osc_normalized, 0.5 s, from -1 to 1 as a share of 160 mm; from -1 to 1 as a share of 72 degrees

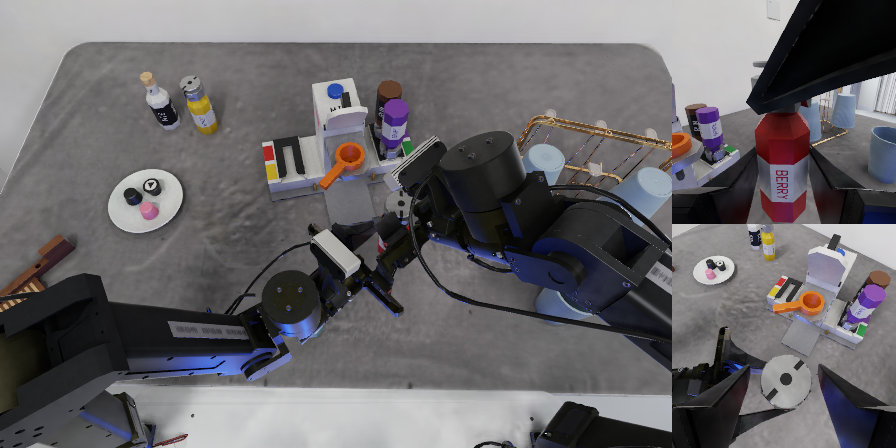R 269 -70 247, 54 47 -70, 66 -75 0, 58. L 265 -70 184, 70 -72 1, -72 -70 2, 40. Camera -1 -3 726, 46 2 -89, 2 -100 -1

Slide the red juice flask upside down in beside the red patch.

[-0.160, -0.320, 0.146, 0.031, -0.036, 0.154, -0.24, 0.149, 0.256, -0.023, -0.150, 0.155, 0.000, 1.00]
